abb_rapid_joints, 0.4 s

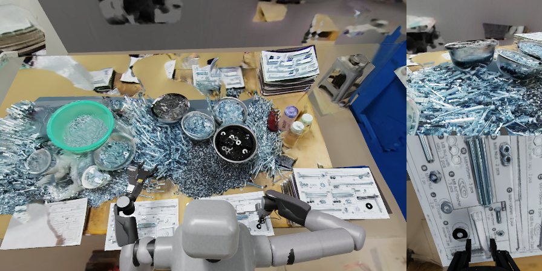R joints 59 81 -99 -129 5 52 47, 209 -283 47, -3 -4 -100, 100 -9 -2, 29. L joints 21 18 -20 -111 -18 20 -30, 461 315 179, 92 -28 -27, -28 -96 3, 70. Camera -87 44 1363, 53 -2 -85, -1 -100 1
T_ROB_R: MoveAbsJ [58.9,81.4,-99.0,-129.4,5.3,52.2,47.5], vmax, fine, tool0;
T_ROB_R: g_MoveTo 29.1;
T_ROB_L: MoveAbsJ [20.8,18.4,-20.0,-111.0,-18.0,19.7,-30.0], vmax, fine, tool0;
T_ROB_L: g_MoveTo 70.4;

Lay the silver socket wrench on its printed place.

T_ROB_R: MoveAbsJ [62.7,73.6,-96.0,-119.7,7.4,53.9,52.2], vmax, fine, tool0;
T_ROB_R: g_MoveTo 28.8;
